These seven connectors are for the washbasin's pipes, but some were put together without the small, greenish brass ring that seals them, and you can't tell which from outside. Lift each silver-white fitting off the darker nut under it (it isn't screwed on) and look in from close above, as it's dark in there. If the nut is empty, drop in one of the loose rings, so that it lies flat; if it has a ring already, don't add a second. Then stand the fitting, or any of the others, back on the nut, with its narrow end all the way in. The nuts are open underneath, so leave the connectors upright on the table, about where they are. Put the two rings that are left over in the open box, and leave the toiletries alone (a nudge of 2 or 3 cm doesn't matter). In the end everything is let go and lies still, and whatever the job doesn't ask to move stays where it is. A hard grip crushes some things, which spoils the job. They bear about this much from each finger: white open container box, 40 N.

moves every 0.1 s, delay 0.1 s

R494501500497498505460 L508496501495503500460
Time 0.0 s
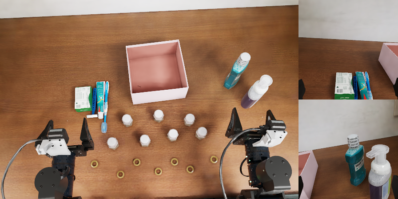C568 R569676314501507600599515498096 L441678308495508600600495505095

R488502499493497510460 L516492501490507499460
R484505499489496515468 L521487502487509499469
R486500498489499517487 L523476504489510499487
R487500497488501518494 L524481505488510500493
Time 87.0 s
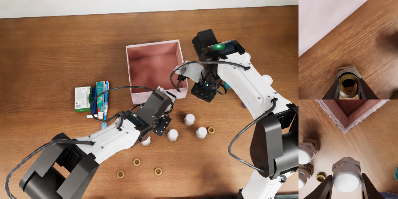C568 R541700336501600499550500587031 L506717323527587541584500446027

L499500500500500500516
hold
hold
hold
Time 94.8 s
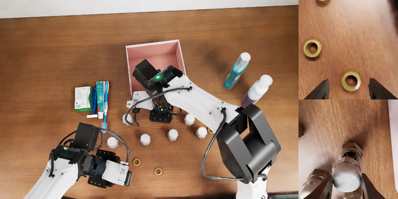C568 R507709322502600499513500599031 L475718275550587494476506403042

R500504503500495500490 L498512498494499502500
R501505502500491500490 L498511499495499502500
R501504501499489500490 L499509500496500502500
R502505500499485500490 L499506500
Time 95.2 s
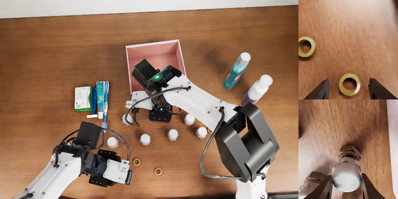C568 R506710323501600500509500600031 L474721275549587488477500403042

R502505500499482499490 L499503500
R502505501499479499490
R502506501499478499490
R502506501499477499490
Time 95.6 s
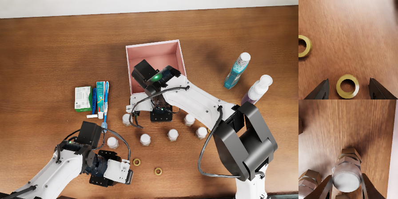C568 R506711323501600499492501600031 L474722274548586487477498403042

R503509500499477499490
R503508500499483499490
R504508499498489498490
R505508497498493498490
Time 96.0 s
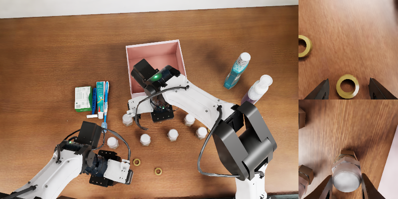C568 R505711324500600501475499597031 L474722274548587487477498403042

R505508497498496498490
R506508497498497498490
R506508497498498498490
R506508496498498498490
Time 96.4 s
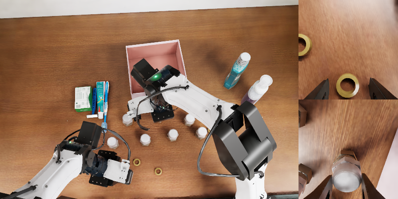C568 R505711324500600501473499596031 L474722275548587487477498403042

R505508496498499498490
R505508496497499498490 L500499502
R505508496497500498490
R505508496498500498490
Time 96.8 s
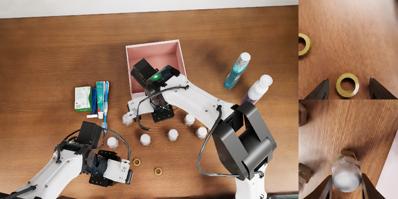C568 R505711324500600501471499596031 L474722275548587487477498403042

R505507496498501498490
R505507496498501498490
R505504495498507498490 L501499501501500499468
R505500495498512499490 L501499501501500499468
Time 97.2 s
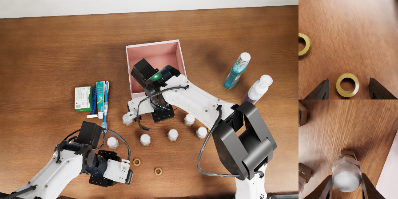C568 R505711324500600501471499596031 L474722275547587487477498403027

R505496495499518499490 L501499501501500499484
R506493495499522500490 L500499501500500500491
R506489496500524500490 L501490505502499499491
R506486495501524500490 L502481509503499499491
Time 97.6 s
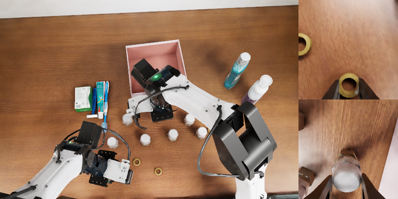C568 R505711324500600500485500599031 L474722275548587487477499403020

R506489495500525500490 L501480505502492499490
R506491496500525499490 L500484498500484499490
R505491496500519499490 L499486494497479500490
R505491497500513499490 L499488492495476500490
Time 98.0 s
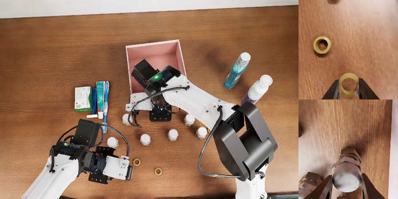C568 R506711323501600499505501600031 L475714279550587499487506401020

R504491498501508499490 L498491492493474500490
R504490499501506500490 L497492493492474500490
R503490499501504500490 L498490497493474500490
R503490499501504500490 L498487503495474500490
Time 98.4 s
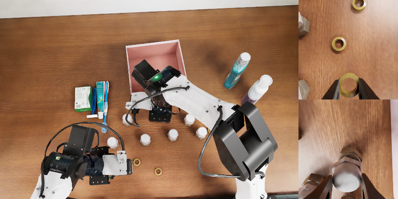C568 R506711323501600499509501600031 L475709280551586510512505401020

R503490499501503500490 L498485508496473499490
R502491501 L497484512497472499490
R501491502 L497486514497472499490
R499492503503500501490 L497489515498472499490
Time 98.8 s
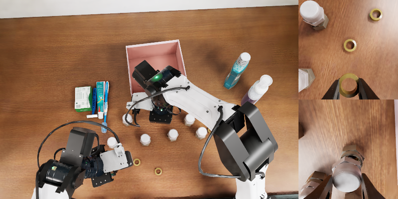C568 R507711321502600497512502599031 L475704282548585521536503407020

R499492503503500501490 L494499513496472501490
R499494503 L492506511495472502490
R499497502 L491507512495472502490
L491506514496471501490
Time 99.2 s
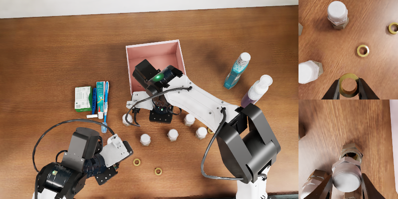C568 R507709322501600499512501599031 L474703286542585531558502418020

L492502517498471500490
L493499519499472500490
L494499514499478501490
L494497515499480501490
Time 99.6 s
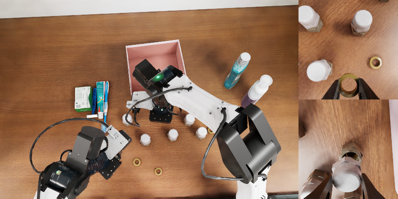C568 R507709322501600499512501599031 L474703291535585539575500434020

L495493517501481500490
L497491518502481500490
L497493513502486500490
L495498510501487501490
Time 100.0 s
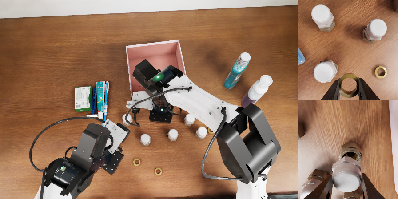C568 R507709322501600499512501599031 L474702295529585543584498447020

L494501508501488502490
L494504507500488502490
L493505506500488502490
L493506505499488502490
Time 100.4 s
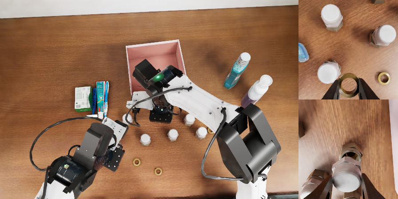C568 R507709322501600499512501599031 L473703296524586545589498455020

L494505503499491503490
L495504502500494502490
L496501502501496502490
L496500502502497502490
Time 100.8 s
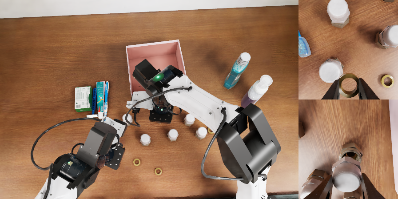C568 R507709322501600499512501599031 L472704296521587544592498461020

L496500502502498502490
L497500502502498502490
L498500501
L498501500
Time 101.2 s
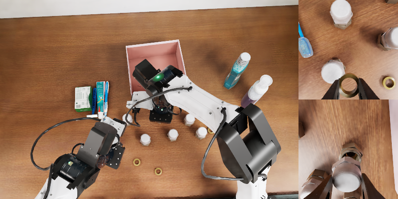C568 R507709322501600499512501599031 L471704297519587546592499462020

L498501500
L499502499
L499502499
L499502498
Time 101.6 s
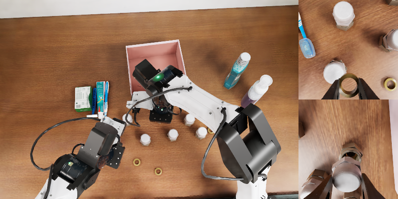C568 R507709322501600499512501599031 L471704297518586547593500463020

L499503498
R501502501 L499503498
R503504502499501500490 L500503498
R503506501498495499490
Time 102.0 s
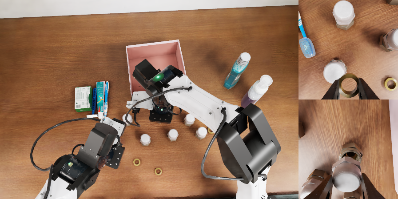C568 R507709322501600499512501599031 L471704297518587547593500463020

R503508501498489499490
R502509502498484499490
R501511502498481499490
R501512503498479499490
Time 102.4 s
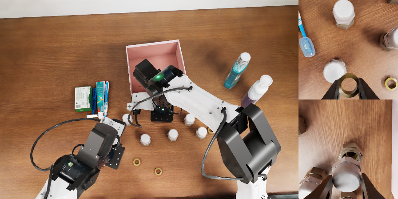C568 R507709322501600499500501600031 L471704297518587546593500463020

R501514503498479499490
R501516504498478499490
R501518503498478498490
R502517502497484497490
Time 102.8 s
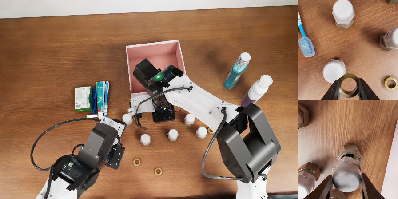C568 R507710323501600500480500598031 L471704297518587546593500463020

R503516501497490497490
R502513501497495498490
R502512501498497498490
R502512501498499498490
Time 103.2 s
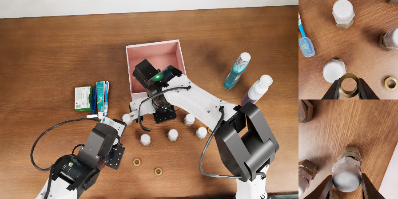C568 R507711323501600499472501596031 L471704297518587546593500463020

R502512501
R502510501
R502509501
R502508500
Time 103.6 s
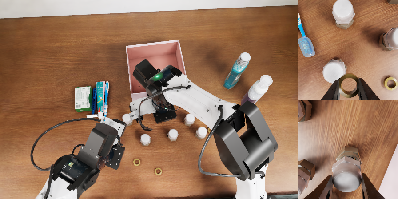C568 R507713323502600498472503596031 L471704297518587546593500463020

R501503499
hold
hold
R500499499500500500515
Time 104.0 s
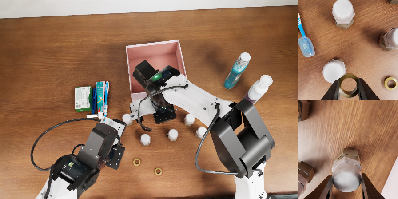C568 R507714323503600497472503596031 L471704297518587546593500463020

R500499499500500500515
R501499500500500500510
R501499500
R500499500
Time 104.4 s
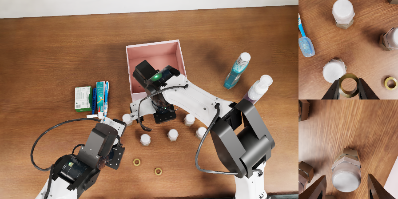C568 R507714323503600497472503596044 L471704297518587546593500463020

hold
R500496500
R500492500501500501500
R499487501502500502500
R499481501503500503500
R497473503504507504500
R495466507506514506500
R498469502505521505500
R503476495503525504500
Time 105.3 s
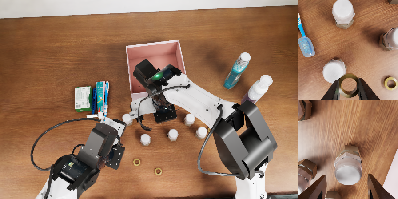C568 R507710323502600499479501598044 L471704297518587546593500463020

R505483490502527503500
R507488486500528503500
R506491485500528503500
R505491484501528504500
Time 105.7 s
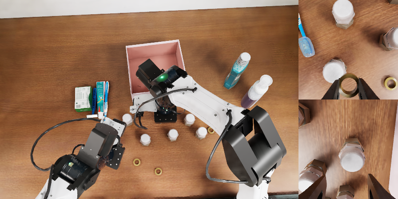C568 R510708320502600499503501600044 L471704297518587546593500463020

R503490485501528504500
R502490485501528505500
R502491485502528505500
R502492484501528505500
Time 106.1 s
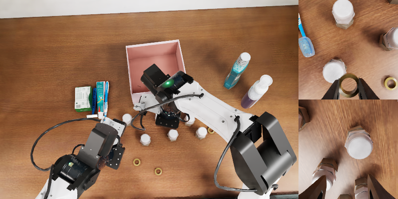C568 R513707316501600500529500596044 L471704297518587546593500463020

R501492484501527505500
R500492484501527505500
R500492483501527505500
R500492484502527505500
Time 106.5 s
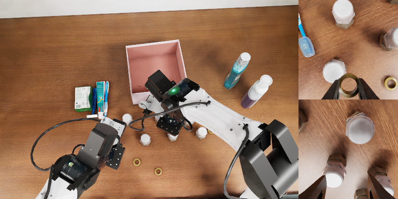C568 R516707312500600501552499586044 L471704297518587546593500463020

R500493485502526504500
R500493486501524504500
R500494489501521504500
R499497491502516504500
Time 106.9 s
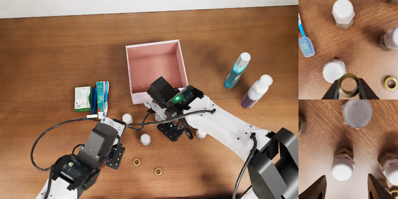C568 R517707309499600502570499572044 L471704297518587546593500463020

R498499493502512503500
R498501493502510503500
R498501494502508503500
R498498495501506502500
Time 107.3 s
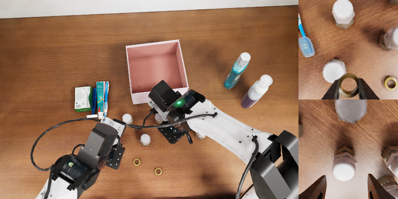C568 R518709307498600503576500564044 L471704297518587546593500463020

R497495496501504502500
R496494497502502503500
R495494497501502503500
R496494496501501503500
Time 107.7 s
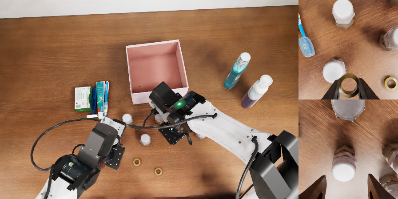C568 R518709307498600503578500563044 L471704297518587546593500463020

R496494497501501503500
R497495497
R498497498
R498500498
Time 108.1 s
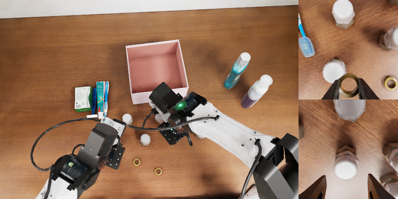C568 R517708307497600504578500562044 L471704297518587546593500463020

hold
hold
hold
hold
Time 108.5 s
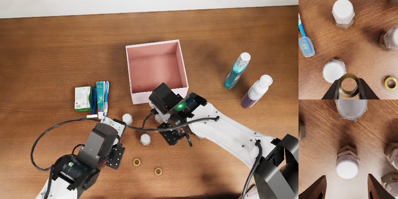C568 R517708306496600504579500562044 L471704297518587546593500463020

R499505500499500499500
R499508500
R499511500498500498500
R501511499497500497500
R501514498497500496500
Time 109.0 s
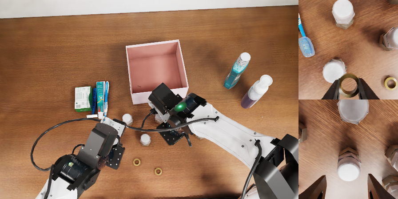C568 R516709307496600504579501562044 L471704297518587546593500463020

R501515499497500496500
R501516499497500496500
R503517499496500496500
R503514499497500496500
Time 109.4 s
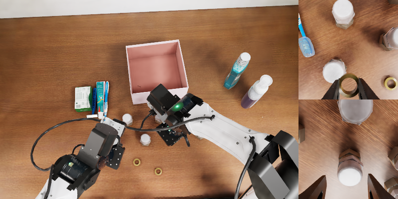C568 R516711307497600503578500562044 L471704297518587546593500463020

R503511499497500497500
R503509499498500497500
R503508499498500497500
R502508499498500497500
R503508499498500497500
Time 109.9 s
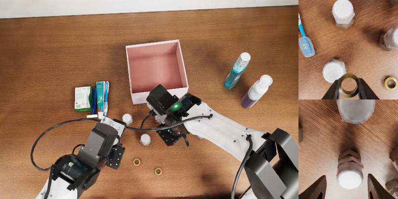C568 R516712306498600502578500562044 L471704297518587546593500463020

R502506500
R501503501
hold
hold
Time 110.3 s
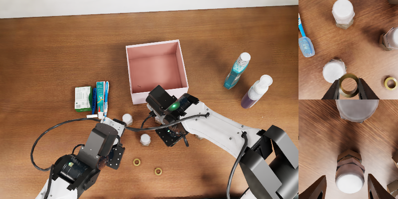C568 R516714306500600500578500562044 L471704297518587546593500463020

hold
hold
R500499501500500500475
R500499501500500500475
R499499501500500501488
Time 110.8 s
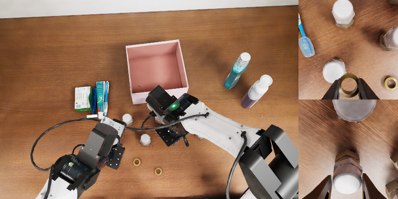C568 R517714306501600501578499562031 L471704297518587546593500463020

R498499500500500501489
R498499500500500501489
R498499500500500501489
R498496500500500502490
R498493500501500502490
R498488500502500503490
R498483501503500504490
R498476501505500506490
R499470500506500506490
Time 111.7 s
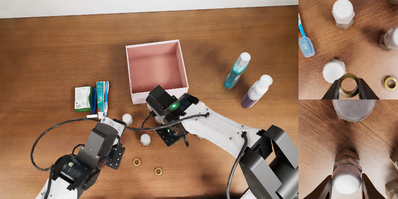C568 R517713306500600501579499562031 L471704297518587546593500463020

R506469493503499504490
R513472487500500500490
R512479488500500499490
R507484494501499500490
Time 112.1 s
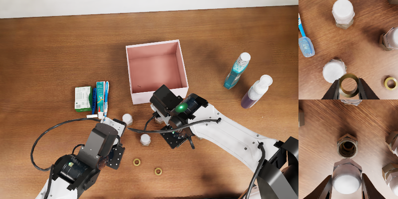C568 R520706302500600500579500562031 L471704297518587546593500463020

R505488497501500500490
R505489496
R505488496501499500490
R505488497
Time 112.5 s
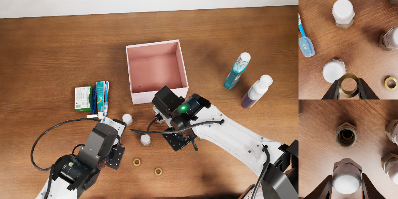C568 R522705300502600497578500562031 L471704297518587546593500463020

R503489499
R501490501503500502490
R501491501
R501491501
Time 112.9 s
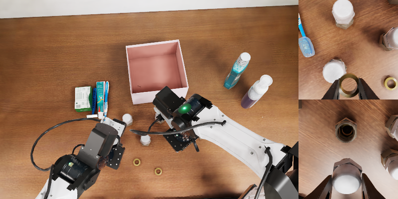C568 R522705299503600497578500562031 L471704297518587546593500463020

R501491501
R501491500
R500493501
R501497501
hold
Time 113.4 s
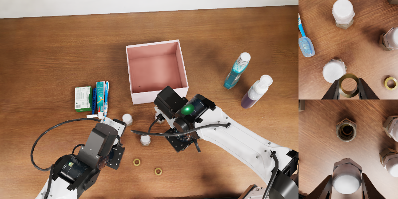C568 R522702300501600499579500562031 L471704297518587546593500463020

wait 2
R498501502
R496503505501499501490
R492506509502500502490
R490509512503500502490
R489511513503499502490
R492513510
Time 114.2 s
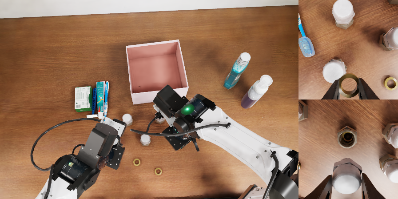C568 R520703302497600503579500562031 L471704297518587546593500463020

R495514507
R495515505
R495515505
R496515504498499498490
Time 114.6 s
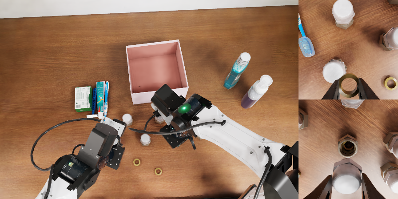C568 R518705304497600503579501562031 L471704297518587546593500463020

R497516504498500498490
R498514503
R498510503
R499508501
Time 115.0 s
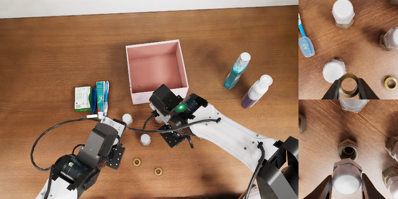C568 R518707304498600502579500562031 L471704297518587546593500463020

R499509501
R499508501
R499508501
R500507501
R500505501
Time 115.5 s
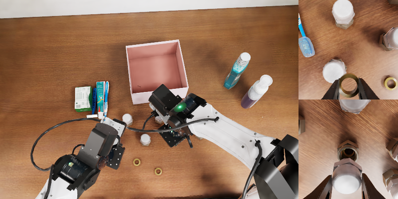C568 R518709305498600502578500562031 L471704297518587546593500463020

R500502500
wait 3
R500503501
R500506502
R500508502499506499490
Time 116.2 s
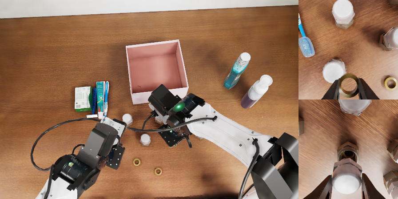C568 R517710305498600502578500562031 L471704297518587546593500463020

R501508500498512498490
R501507500498517499490
R500505501499520500490
R499504501499522500490
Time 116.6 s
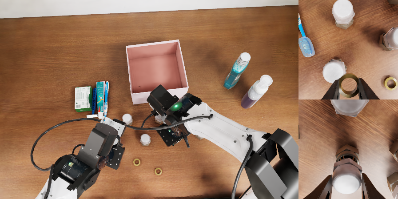C568 R517712305499600501585500553031 L471704297518587546593500463020

R500506500498523499490
R500507500498524499490
R499508501498524499490
R499503501500518500490
